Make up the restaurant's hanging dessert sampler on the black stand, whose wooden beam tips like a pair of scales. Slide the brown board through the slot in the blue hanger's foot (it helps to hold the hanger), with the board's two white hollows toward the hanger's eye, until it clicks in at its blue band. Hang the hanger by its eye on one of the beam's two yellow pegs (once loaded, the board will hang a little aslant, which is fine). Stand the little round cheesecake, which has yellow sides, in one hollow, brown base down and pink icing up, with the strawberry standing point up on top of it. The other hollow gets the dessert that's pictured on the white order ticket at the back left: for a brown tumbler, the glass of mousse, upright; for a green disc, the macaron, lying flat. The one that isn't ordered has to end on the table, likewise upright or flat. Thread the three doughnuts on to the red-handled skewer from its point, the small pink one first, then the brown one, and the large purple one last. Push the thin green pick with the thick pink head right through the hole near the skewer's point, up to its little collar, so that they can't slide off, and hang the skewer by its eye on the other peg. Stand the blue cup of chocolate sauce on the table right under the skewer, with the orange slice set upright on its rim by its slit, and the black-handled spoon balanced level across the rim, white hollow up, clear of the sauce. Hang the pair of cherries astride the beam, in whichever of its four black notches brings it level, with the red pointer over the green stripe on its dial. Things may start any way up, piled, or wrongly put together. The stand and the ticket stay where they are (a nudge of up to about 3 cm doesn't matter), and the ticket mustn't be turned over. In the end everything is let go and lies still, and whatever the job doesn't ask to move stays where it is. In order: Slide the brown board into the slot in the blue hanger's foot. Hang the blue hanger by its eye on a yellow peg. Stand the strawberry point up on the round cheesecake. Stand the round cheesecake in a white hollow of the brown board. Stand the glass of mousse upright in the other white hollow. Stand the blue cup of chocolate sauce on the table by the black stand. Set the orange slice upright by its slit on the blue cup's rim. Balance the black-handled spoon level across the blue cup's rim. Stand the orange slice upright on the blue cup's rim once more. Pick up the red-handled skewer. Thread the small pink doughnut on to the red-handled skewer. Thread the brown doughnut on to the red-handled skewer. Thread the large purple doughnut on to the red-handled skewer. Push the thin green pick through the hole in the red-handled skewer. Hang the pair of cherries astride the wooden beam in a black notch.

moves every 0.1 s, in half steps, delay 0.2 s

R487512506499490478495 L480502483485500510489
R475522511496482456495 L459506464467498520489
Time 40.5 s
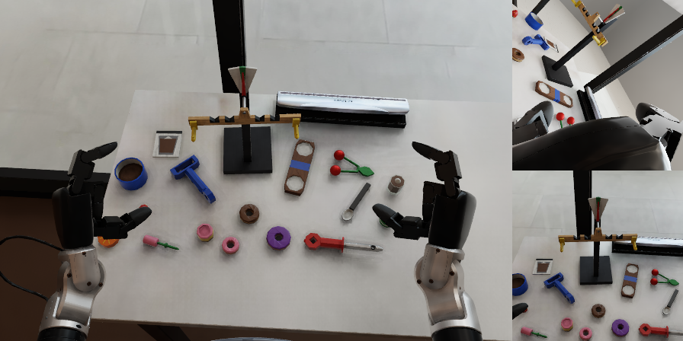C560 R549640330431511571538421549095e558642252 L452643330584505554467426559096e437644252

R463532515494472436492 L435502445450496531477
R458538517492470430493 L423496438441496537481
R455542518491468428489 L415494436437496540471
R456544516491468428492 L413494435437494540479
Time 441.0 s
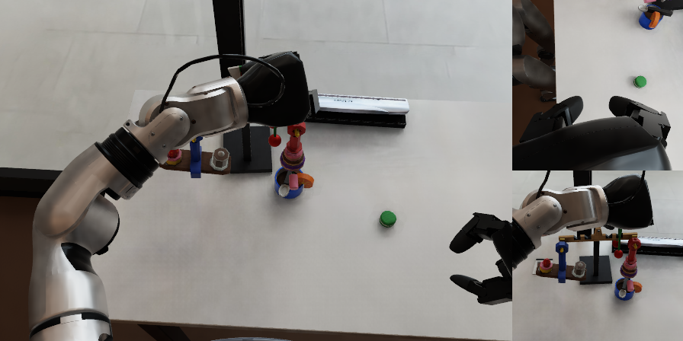C560 R567646299446582516517492598031e573617229 L505621350495585552600503505017e451605298

L448482453485476477506
L423514445478464466505
L405528440475454460506
L408522436477452456506
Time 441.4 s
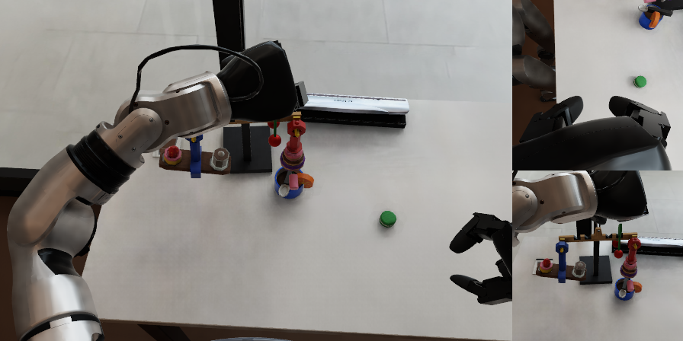C560 R567646299446582516517492598031e573617229 L498617345495589546599498516018e444605295

L405522437479452457506
L401522439479450457506
L402522442479450457506
L403520443480450456506
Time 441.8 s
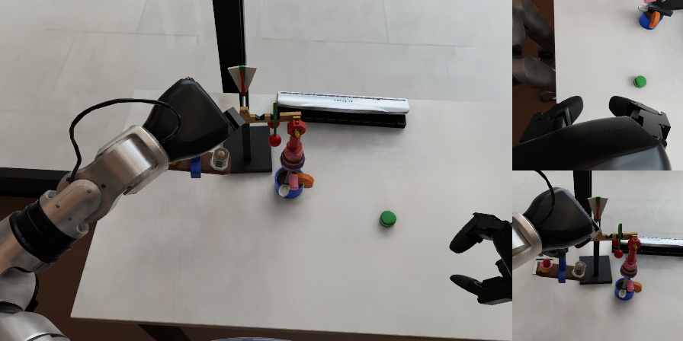C560 R567646299446582516517492598031e573617229 L478625334504595529586482547019e428614280

L400522446481450457506e463500385
L399520447481450457506e476500386
L397516451483448458506
L395512454486448461506
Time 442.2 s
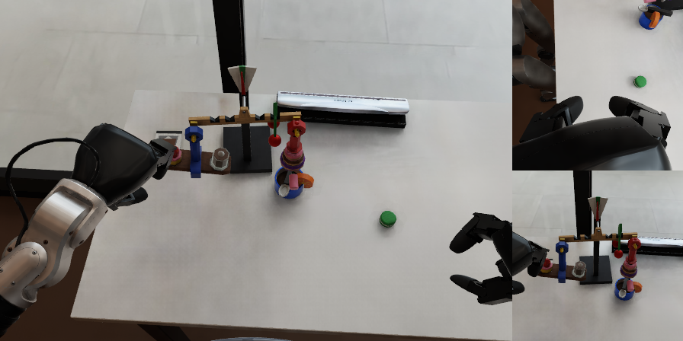C560 R567646299446582516517492598031e573617229 L461632324517597517564476573020e419615262

L393514453485448463506
L387522452482448464506
L386528449479450465506
L389532449476450465506
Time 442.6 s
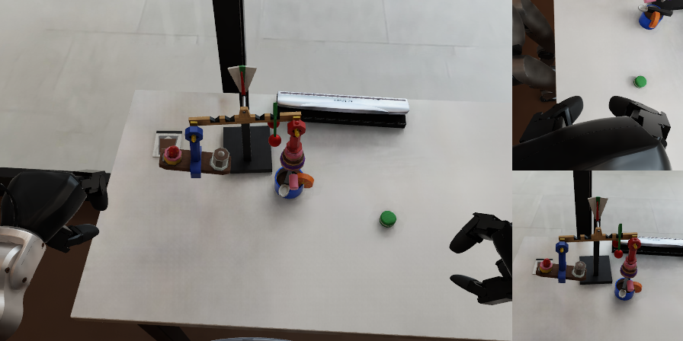C560 R567646299446582516517492598031e573617229 L440639312539591512526476594021e419618242

L406530454479458469506
L422528459480466474506
L453518473489480484505
L478512482492490493505
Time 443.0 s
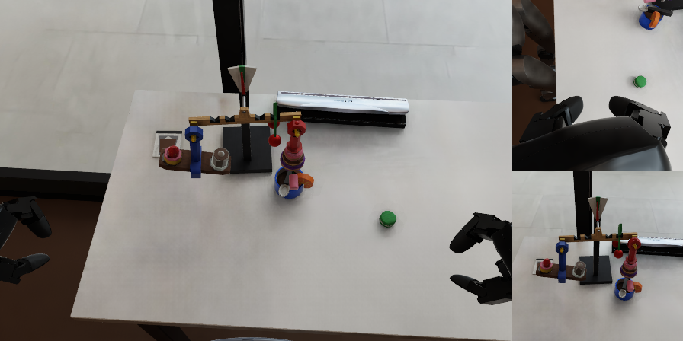C560 R567646299446582516517492598031e573617229 L423644305552584514495486599023e422620233

L494506490497496498505
L497506489496498500505
L496506491496498500505
L499506490496500500505
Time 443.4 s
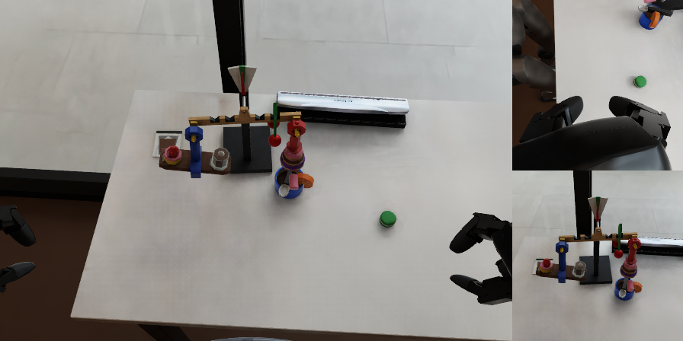C560 R567646299446582516517492598031e573617229 L419645303555582516488489599023e423620232

L498506492496500500505
L498506492496500500505
L498506492
L500506493e505506496
L500506493e505506496
L498506492
L496506491
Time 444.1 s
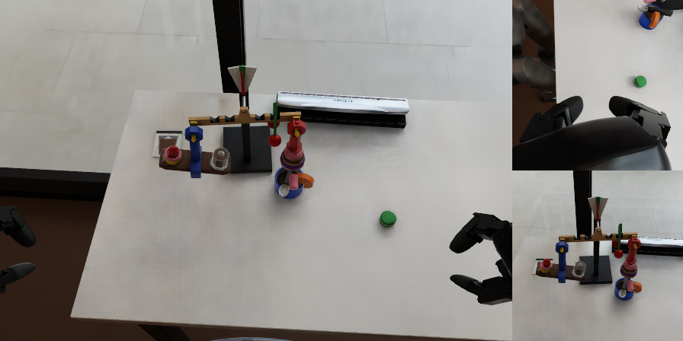C560 R567646299446582516517492598031e573617229 L419646303556581515488490599023e423621232

L496506491
L498506492
L498506492
L498506492
L498506492
L498506492
L498506492
L498506492
L497506494
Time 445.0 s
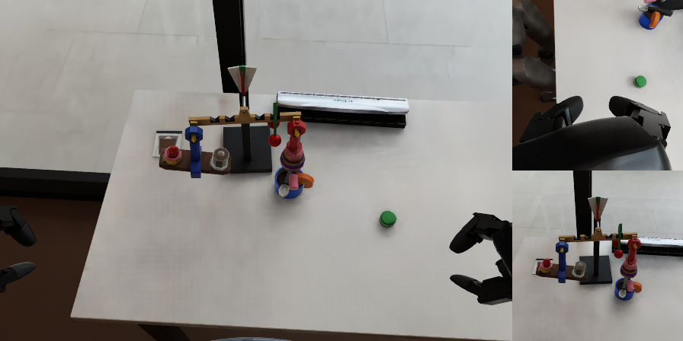C560 R567646299446582516517492598031e573617229 L419645303556581515488490599024e423621232

L498504496
hold
hold
hold
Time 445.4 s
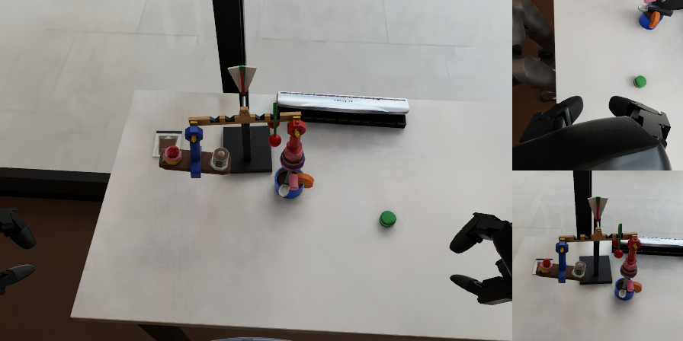C560 R567646299446582516517492598031e573617229 L419646302556582514488491599024e423621232

hold
hold
hold
hold
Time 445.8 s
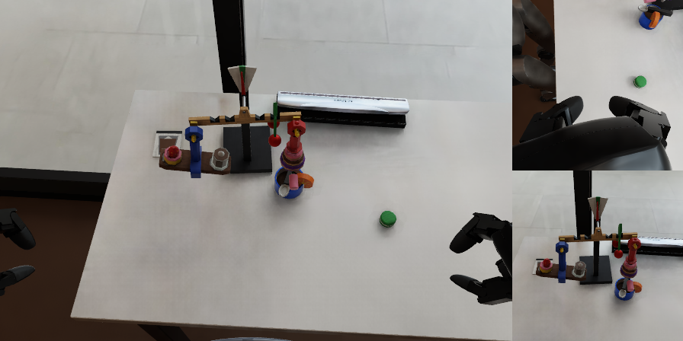C560 R567646299446582516517492598031e573617229 L419646302556582514488491599024e423621232

hold
hold
hold
hold
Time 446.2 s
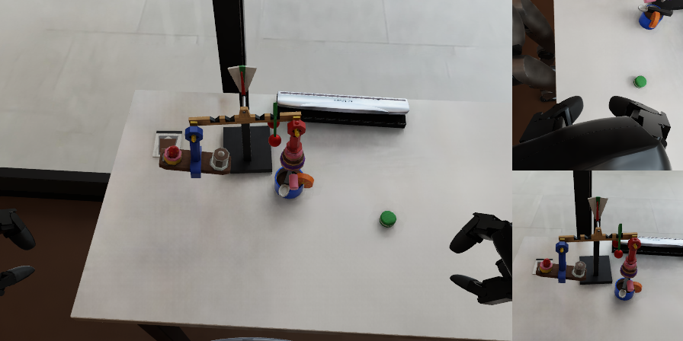C560 R567646299446582516517492598031e573617229 L419646302556582514488491599024e423621232

hold
hold
hold
hold
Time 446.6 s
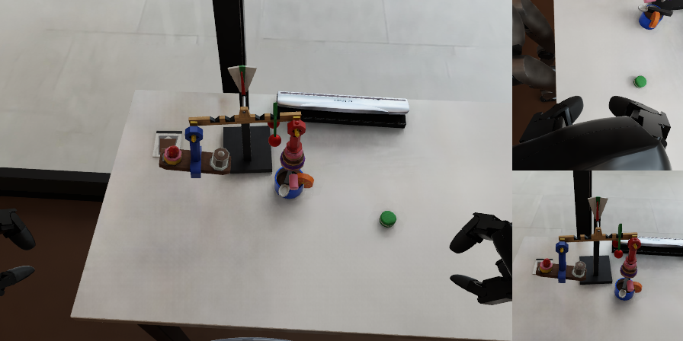C560 R567646299446582516517492598031e573617229 L419646302556582514488491599024e423621232

hold
hold
hold
hold
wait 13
done
